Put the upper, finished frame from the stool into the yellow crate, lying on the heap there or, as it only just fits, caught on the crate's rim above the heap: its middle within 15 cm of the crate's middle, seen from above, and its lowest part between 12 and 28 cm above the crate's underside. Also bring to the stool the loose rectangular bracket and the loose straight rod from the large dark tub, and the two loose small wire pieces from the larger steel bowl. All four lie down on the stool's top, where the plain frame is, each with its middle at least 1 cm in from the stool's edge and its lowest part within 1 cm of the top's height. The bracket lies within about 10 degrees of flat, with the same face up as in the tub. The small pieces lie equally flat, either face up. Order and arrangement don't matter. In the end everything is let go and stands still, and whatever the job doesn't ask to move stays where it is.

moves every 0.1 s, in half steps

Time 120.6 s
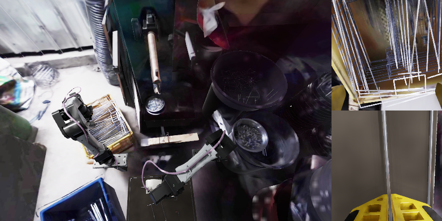C561 R494730260474596500495499600003 L373741362500600500467500595093

R476526474496500509497
R479512478496500509497
R484508483495498507497
R491506486497498507497
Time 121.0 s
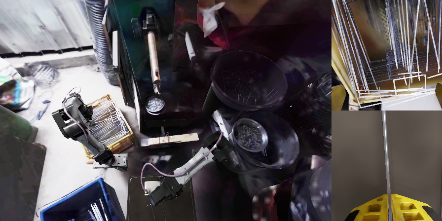C561 R492733258471596498495500600003 L373741362500600500467500595093

R496504489
R496502491
R498502492
R498502492
R498502492
R498502492
R498502492
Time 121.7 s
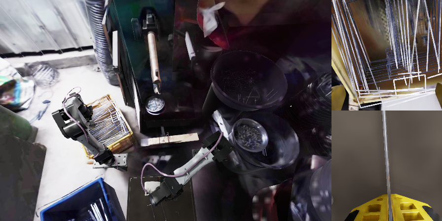C561 R491733257470595498495501600003 L373741362500600500467500595093

R499502494
R497500496
hold
R497500496
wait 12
R498500498500500500527
R498500498500500500527
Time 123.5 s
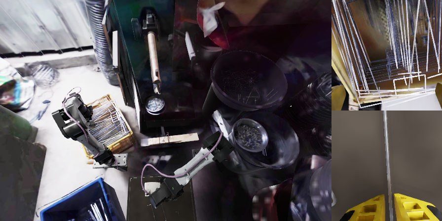C561 R491733257469595498494501600010 L373741362500600500467500595093

R500500500500500500520
R508502507
R508500507
R508500507
R508488509
R508474509
R515446511
R519418514
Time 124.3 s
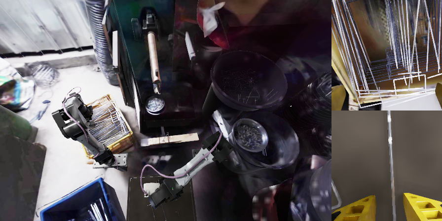C561 R490732256469595497494501600029 L373741362500600500467500595093

R536388525501502496520
R551370536502502498520
R565370546501502496533
R574382552503500493523
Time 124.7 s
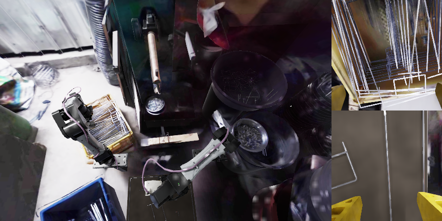C561 R494714257466594495494503600065 L373741362500600500467500595093

R569410549504502491535
R564432544506502491523
R550456534506502491512
R536472527505502493500
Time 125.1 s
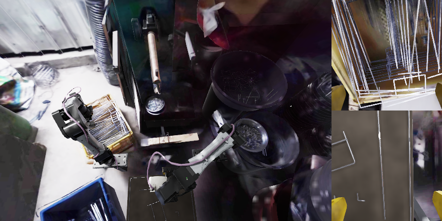C561 R499706261468595497494502600093 L373741362500600500467500595093

R527476523
R520476518
R518474517
R518474517
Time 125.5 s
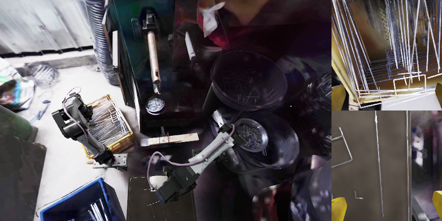C561 R500707261469595497494501600093 L373741362500600500467500595093

R518474517
R517474515
R515474515
R515474515
R515474515
R515474515
R515474515
R515476513
R510484510
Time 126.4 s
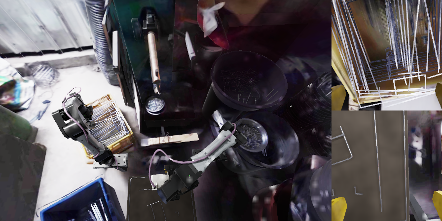C561 R502703263469595497494501600093 L373741362500600500467500595093

R506496507
R503502505
R501502504
R501502504
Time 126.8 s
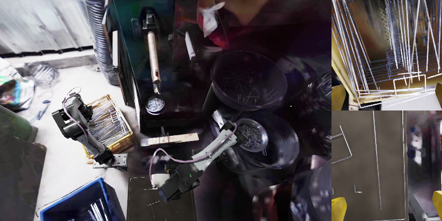C561 R502703263469595497494501600093 L373741362500600500467500595093

hold
hold
hold
hold
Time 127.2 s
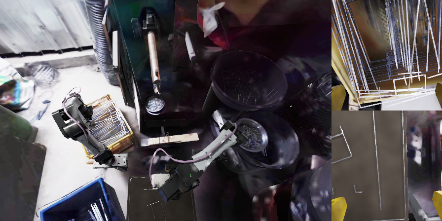C561 R502703263469595497494501600093 L373741362500600500467500595093

hold
hold
hold
hold
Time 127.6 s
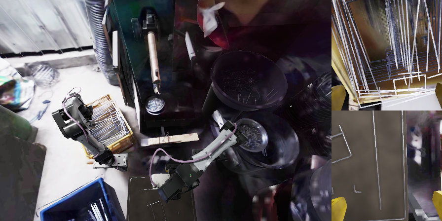C561 R502703263469595497494501600093 L373741362500600500467500595093

hold
hold
hold
hold
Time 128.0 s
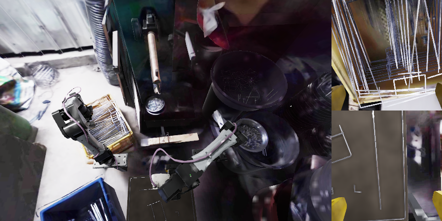C561 R502703263469595497494501600093 L373741362500600500467500595093

done
